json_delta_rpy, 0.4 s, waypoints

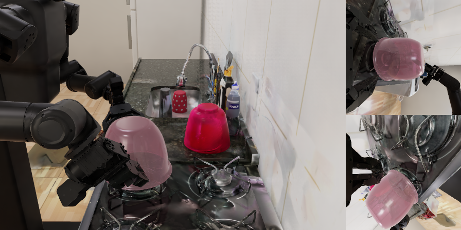R 374 -375 249, 32 70 -64, -53 69 49, 0. L 304 -115 213, 33 -89 -32, -94 -32 -9, 95. Camera 457 -1094 747, -1 91 -41, 100 1 0

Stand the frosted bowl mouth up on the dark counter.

{"right": {"position": {"x": -2.0, "y": 2.0, "z": -2.0}, "rotation": {"roll": -0.5, "pitch": -0.4, "yaw": 1.5}}, "left": {"position": {"x": 0.1, "y": -8.0, "z": 0.0}, "rotation": {"roll": -0.1, "pitch": -0.1, "yaw": -0.1}}}
